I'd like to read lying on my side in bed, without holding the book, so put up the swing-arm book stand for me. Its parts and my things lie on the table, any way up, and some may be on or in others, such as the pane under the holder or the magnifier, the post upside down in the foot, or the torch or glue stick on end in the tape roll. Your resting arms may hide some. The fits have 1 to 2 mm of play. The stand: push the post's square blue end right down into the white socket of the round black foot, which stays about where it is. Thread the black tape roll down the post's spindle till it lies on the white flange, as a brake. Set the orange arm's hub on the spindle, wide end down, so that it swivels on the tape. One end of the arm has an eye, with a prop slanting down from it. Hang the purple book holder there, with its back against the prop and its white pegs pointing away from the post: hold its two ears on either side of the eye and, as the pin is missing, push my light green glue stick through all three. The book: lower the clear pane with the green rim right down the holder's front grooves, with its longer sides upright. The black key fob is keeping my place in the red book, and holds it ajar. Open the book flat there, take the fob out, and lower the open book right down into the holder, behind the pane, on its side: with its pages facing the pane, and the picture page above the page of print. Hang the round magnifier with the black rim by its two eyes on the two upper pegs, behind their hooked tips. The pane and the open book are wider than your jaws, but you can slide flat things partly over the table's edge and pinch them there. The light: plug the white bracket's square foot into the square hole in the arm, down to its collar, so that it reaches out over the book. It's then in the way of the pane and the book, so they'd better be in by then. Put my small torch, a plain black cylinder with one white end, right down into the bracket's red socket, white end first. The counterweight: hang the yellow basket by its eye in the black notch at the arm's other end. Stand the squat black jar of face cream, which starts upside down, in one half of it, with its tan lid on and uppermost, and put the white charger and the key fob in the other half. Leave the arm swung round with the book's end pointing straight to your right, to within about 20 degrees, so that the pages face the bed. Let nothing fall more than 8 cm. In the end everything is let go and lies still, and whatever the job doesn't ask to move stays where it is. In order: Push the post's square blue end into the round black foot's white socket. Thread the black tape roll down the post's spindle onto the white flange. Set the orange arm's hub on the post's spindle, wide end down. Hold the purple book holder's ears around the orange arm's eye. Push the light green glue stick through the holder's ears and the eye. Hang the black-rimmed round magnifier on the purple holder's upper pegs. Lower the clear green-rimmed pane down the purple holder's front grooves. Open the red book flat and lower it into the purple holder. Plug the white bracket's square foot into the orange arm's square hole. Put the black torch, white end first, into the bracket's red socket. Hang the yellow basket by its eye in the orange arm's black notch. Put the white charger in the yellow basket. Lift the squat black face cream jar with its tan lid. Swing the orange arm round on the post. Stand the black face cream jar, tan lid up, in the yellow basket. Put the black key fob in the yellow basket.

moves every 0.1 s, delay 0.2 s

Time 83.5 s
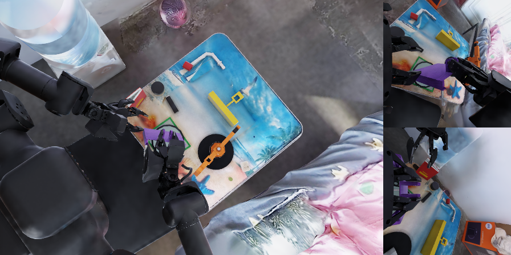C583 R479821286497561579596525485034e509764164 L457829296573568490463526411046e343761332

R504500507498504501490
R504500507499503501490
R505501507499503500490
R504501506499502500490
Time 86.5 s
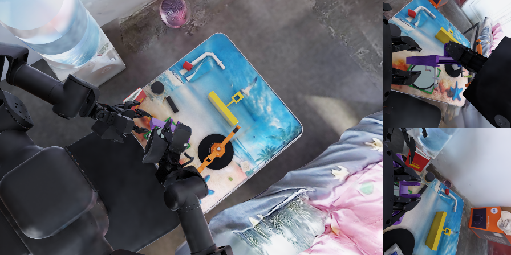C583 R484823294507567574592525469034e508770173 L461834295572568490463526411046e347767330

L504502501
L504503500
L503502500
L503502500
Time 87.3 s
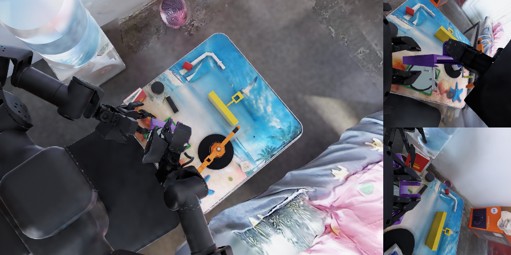C583 R484823294507567574592525469034e508770173 L464836295572568491463526411046e350770329

L504503501
L505502501
L503501500
hold
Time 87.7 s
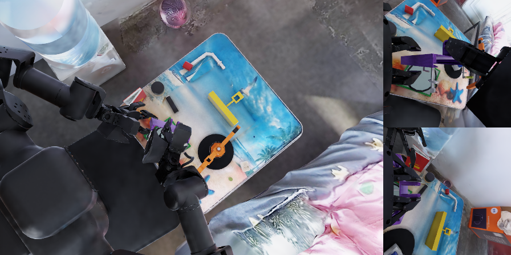C583 R484823294507567574592525469034e508770173 L465838295572568490463526411046e351771328

hold
L501499501501500500460
L501499501501500500460
L501499500500500499467
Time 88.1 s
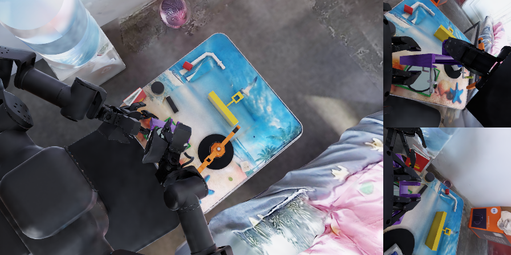C583 R484823294507567574592525469034e508770173 L465838295572569491463527411034e351772328

L501498499500501499478
L501498499500501500478
L501499499500500500478
L501499499
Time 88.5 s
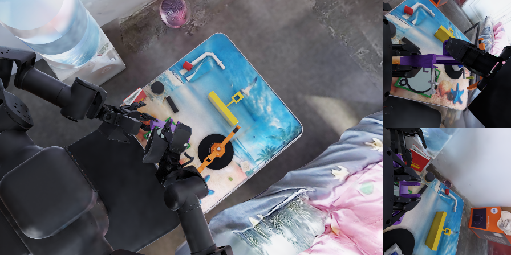C583 R484823294507567574592525469034e508770173 L465838296572569491463527411023e351772328

L501499499
L501498499
L501498499
L501499499
L501499499
L501498499
L501498499
L501499499
L501499499
L501498499
L501498499
L501499499
R499500500499500500519 L501499499
R499500500499500500519 L501498499
R500500500500500500516 L501498499
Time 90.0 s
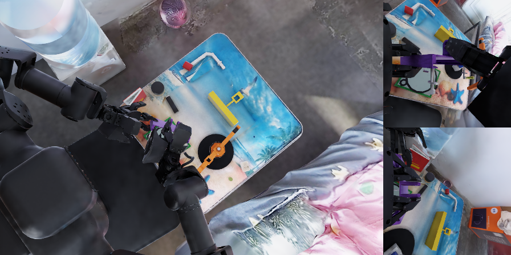C583 R484823294507567573592525468035e508770173 L465838295572569491463527411023e351772328

R501500500500500500505
hold
hold
hold
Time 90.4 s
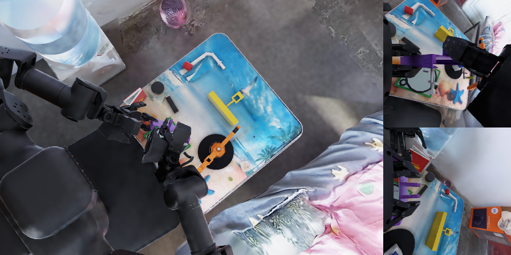C583 R484823294507567573592525468051e508769172 L466838295572569491463527411023e351772328

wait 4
R500492490
R499483480
R500479476
R500479475
R511484474497500500500
R520489474494499501500
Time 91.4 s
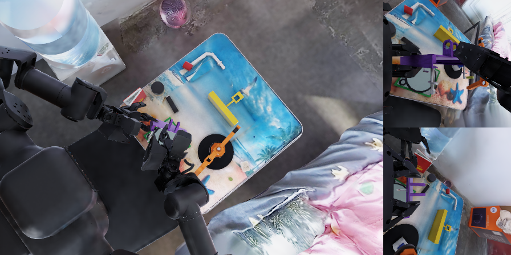C583 R485815286507568573592525468052e510763165 L466838295572569491463527411023e351772328

R526490478495500500500
R528491479495500499500
R527495477493499499500
R529496477492500499500
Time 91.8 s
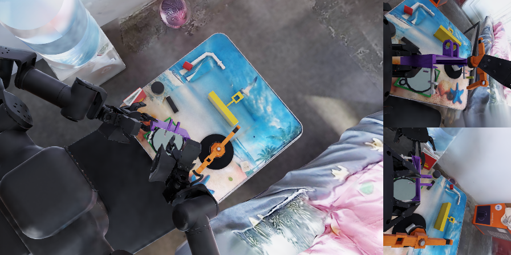C583 R492812275505574567591524467052e512754158 L466838295572569491463527411023e351772328

R531498477492500499500
R532500477492500500500e500487490
R532501478492501500500e500490493
R530504478491501500495
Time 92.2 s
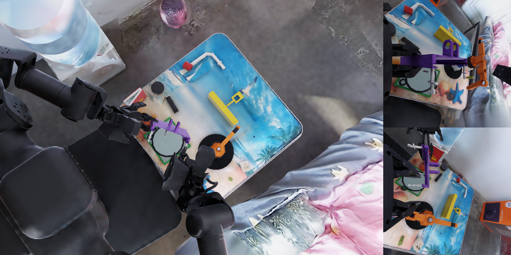C583 R505812264504582557592520466052e513746154 L466838295572569491463527411023e351772328

R530507478490500500495
R531507480491500500500
R530510481490500500500
R529514481489500500500
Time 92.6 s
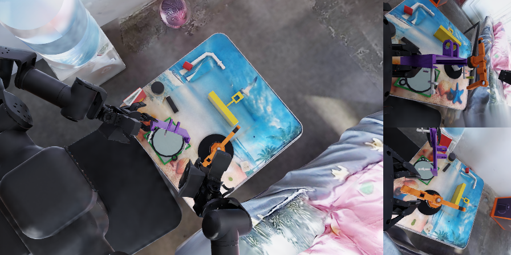C583 R515815256503589546592516464047e514744153 L466838295572569491463527411023e351772328

R527516483490500500500
R526521485489500500500
R524525487488499500500
R522526489489499501500
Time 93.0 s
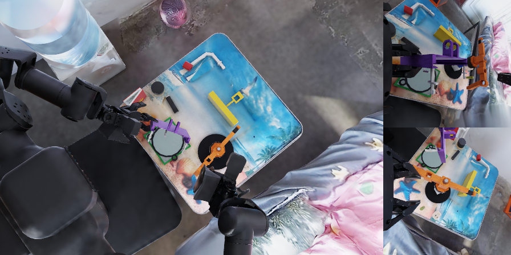C583 R526821248502595532592510462047e516744158 L466838295572569491463527411023e351772328

R520528491489500501500
R517531493489500500500
R513530496490499501500
R508519497494500501500
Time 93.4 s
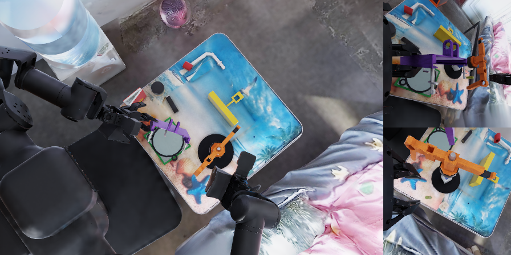C583 R534833244501599516592505462047e518748167 L466838295572569491463527411023e351772328

R506516500496500500500
R504517501496500500500
R502517502495500500500
R502514501496499500500
